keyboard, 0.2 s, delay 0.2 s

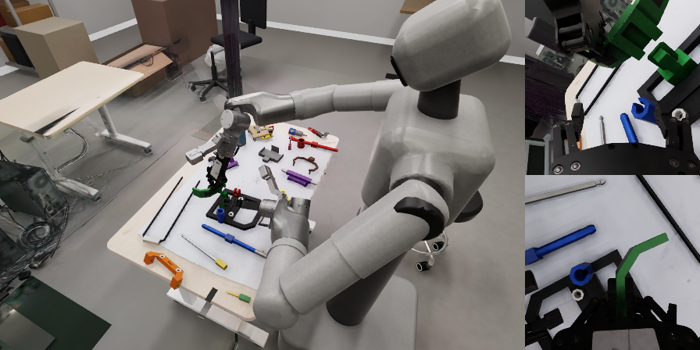R -175 718 689, -37 87 -32, -64 0 77, 8. L -109 731 634, -85 31 43, 50 73 46, 70. Camera 844, 0 69 72, 100 0 0

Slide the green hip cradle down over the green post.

R> f4 x8
